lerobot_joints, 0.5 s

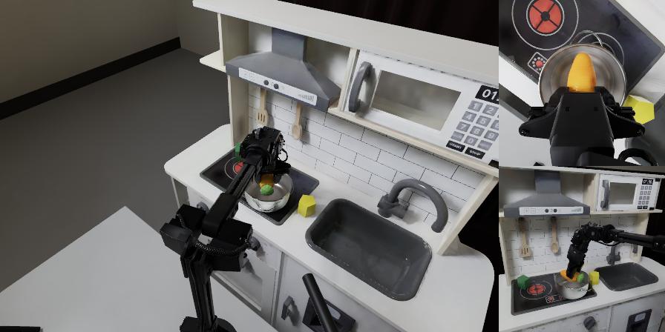R joints 16 2 4 5 68 -21, 330 105 81, 23 15 -96, 59 -81 1, 33. Camera -112 -168 592, 59 44 -67, 59 -81 0
{"j1.pos": 15.8, "j2.pos": 1.9, "j3.pos": 4.1, "j4.pos": 4.9, "j5.pos": 68.4, "j6.pos": -21.4, "grip.pos": 59}

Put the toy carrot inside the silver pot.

{"j1.pos": 15.2, "j2.pos": 3.8, "j3.pos": 9.1, "j4.pos": 5.3, "j5.pos": 62.7, "j6.pos": -22.2, "grip.pos": 39}
